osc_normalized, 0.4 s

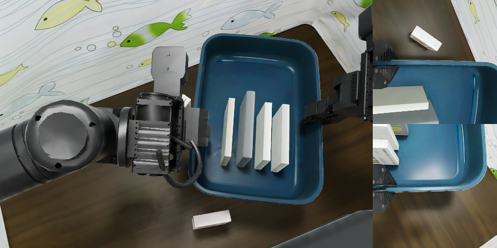R 280 -265 196, 19 7 -98, -46 -87 -16, 6. L 339 -36 195, 20 -28 -94, -46 -87 16, 6. Camera 159 55 766, 33 -13 -94, -36 -93 0

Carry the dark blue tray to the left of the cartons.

[0.042, 0.264, -0.001, -0.004, -0.010, 0.106, 1.00, -0.054, 0.290, 0.003, -0.004, -0.003, 0.113, 1.00]
